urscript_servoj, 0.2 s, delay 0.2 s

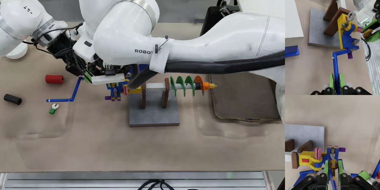R joints -1 36 68 -82 -28 92 -120, 416 75 214, -10 -2 -100, -13 99 0, 19. L joints -24 11 16 -112 -43 96 85, 475 169 154, -38 -60 -70, -86 -5 51, 10. Camera -13 -7 858, 51 -2 -86, -1 -100 2
servoj([-0.0153, 0.6231, 1.1807, -1.4309, -0.4948, 1.6096, -2.0928]) # right
rq_move(198) # right
servoj([-0.4129, 0.1870, 0.2714, -1.9470, -0.7585, 1.6776, 1.4859]) # left
rq_move(225) # left

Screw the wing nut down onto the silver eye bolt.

servoj([-0.0317, 0.6152, 1.1805, -1.4699, -0.4942, 1.6434, -2.0884]) # right
rq_move(254) # right
rq_move(255) # left
